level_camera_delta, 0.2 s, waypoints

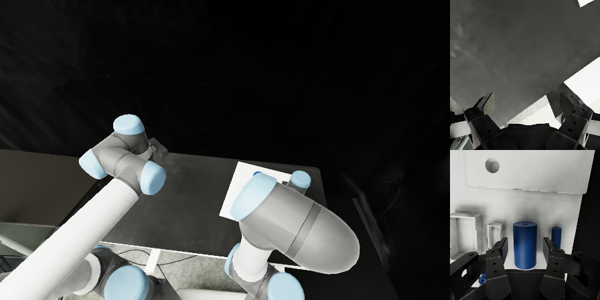R 320 925 480, 0 100 0, 97 0 -23, 46. L -273 657 472, 0 100 3, 71 2 -70, 85. Camera 964, 2 71 70, 100 -3 0

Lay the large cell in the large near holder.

R500500500500500500460 L500500500
